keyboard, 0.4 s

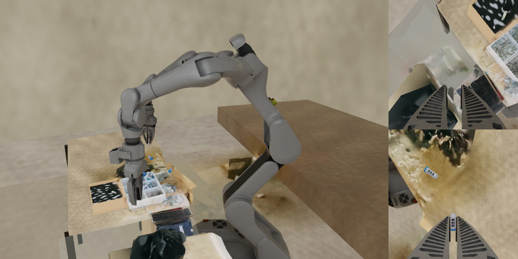R -281 796 1960, 0 100 -1, -95 0 30, 13. L -224 709 1152, 0 100 0, 31 0 95, 32. Base. Camera 855, 0 34 94, 100 0 0

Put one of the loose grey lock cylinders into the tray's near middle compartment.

R> r1 w2 x6
